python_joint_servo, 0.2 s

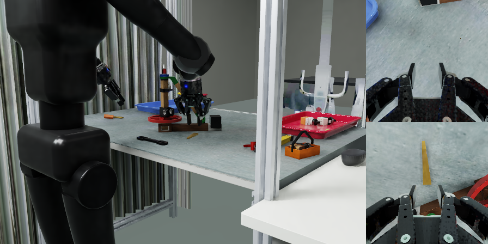R joints -44 -18 61 -79 -142 -33 -73, 431 -113 49, 20 6 -98, -28 96 0, 40. L joints -39 58 -70 -95 -41 -3 -30, 409 294 91, 51 -25 -82, -69 -69 -22, 40. Camera -503 -952 289, 71 68 -19, 69 -72 -1
right.servo_j([-0.774, -0.314, 1.069, -1.375, -2.473, -0.568, -1.272])
right.gripper.move(0.040)
left.servo_j([-0.681, 1.015, -1.228, -1.657, -0.719, -0.058, -0.522])
left.gripper.move(0.040)

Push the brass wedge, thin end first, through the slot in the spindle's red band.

left.servo_j([-0.704, 1.023, -1.229, -1.535, -0.649, -0.177, -0.532])
